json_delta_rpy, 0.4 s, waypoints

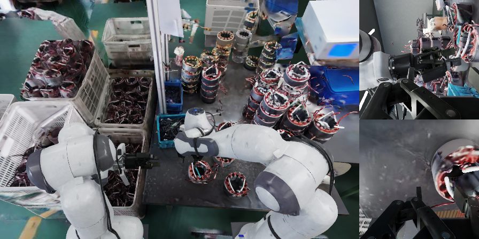R 351 -5 124, -24 8 -97, -23 -97 -2, 52. L 329 144 189, 0 -100 0, 0 0 -100, 80. Camera -99 47 1163, 57 -1 -82, -2 -100 -1

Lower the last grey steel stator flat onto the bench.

{"right": {"position": {"x": 5.0, "y": -13.8, "z": 43.8}, "rotation": {"roll": -1.4, "pitch": 0.5, "yaw": 0.7}, "grip": 1.00}, "left": {"position": {"x": -0.1, "y": 0.0, "z": 0.0}}}
